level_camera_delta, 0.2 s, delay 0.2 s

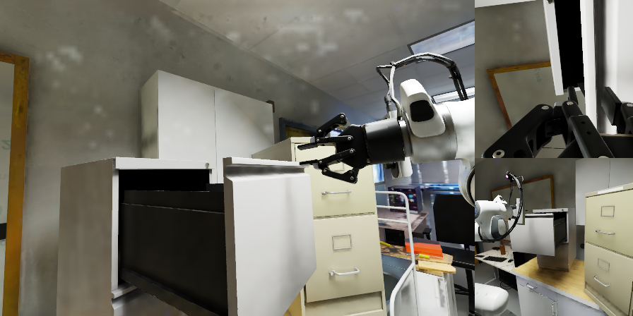R 146 -36 434, -80 8 59, -2 99 -16, 33. Camera 73, 0 -8 100, 100 4 0

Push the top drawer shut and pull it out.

R498509500516498497501
